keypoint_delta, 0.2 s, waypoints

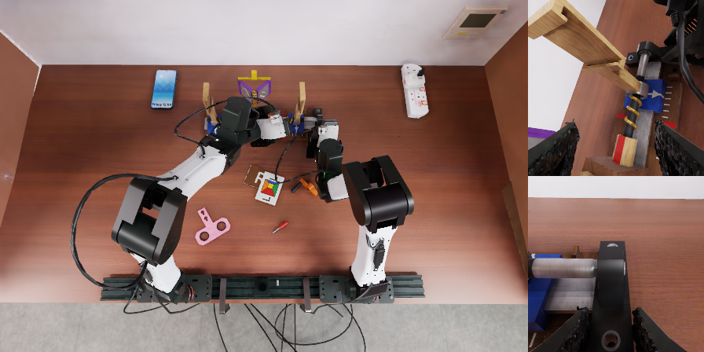R 182 864 437, 0 38 92, 100 -1 1, 26. L 34 749 416, 66 49 57, 24 58 -78, 51. Camera 903, 0 95 31, 100 0 0

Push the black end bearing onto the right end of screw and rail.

R496500500525500501473500501 L500500500501502497499497504
